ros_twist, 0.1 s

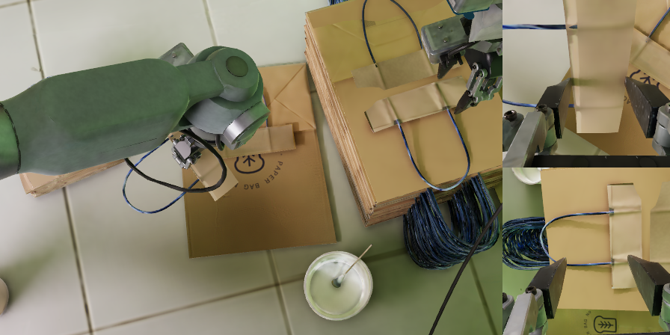R 469 -277 286, -19 13 -97, 96 24 -15, 56. L 445 67 131, 5 15 -99, 61 -79 -9, 47. Camera 121 1 1194, 27 -1 -96, -4 -100 0

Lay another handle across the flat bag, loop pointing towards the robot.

right_twist: {linear: {x: 0.000, y: 0.000, z: 0.000}, angular: {x: 0.00, y: 0.00, z: 0.00}}
right_gripper: {position: 0.057}
left_twist: {linear: {x: -0.019, y: -0.104, z: -0.034}, angular: {x: -0.21, y: 0.16, z: 0.93}}
left_gripper: {position: 0.042}
